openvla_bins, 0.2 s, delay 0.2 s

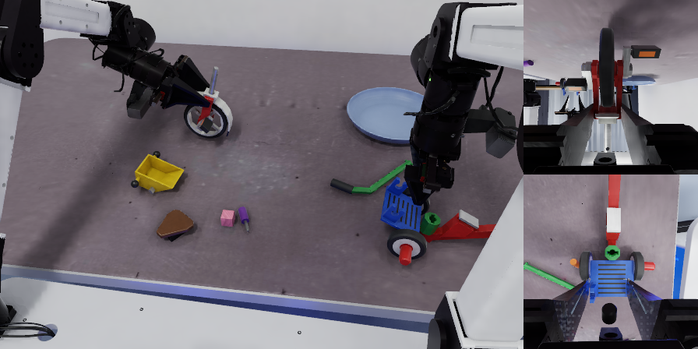R 232 20 659, 1 75 66, -32 63 -71, 48. L -103 -147 841, 90 42 13, 20 -65 73, 35. Camera 550, -1 -75 -66

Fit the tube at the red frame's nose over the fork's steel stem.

132 132 128 126 131 125 139 128 128 128 128 128 128 59
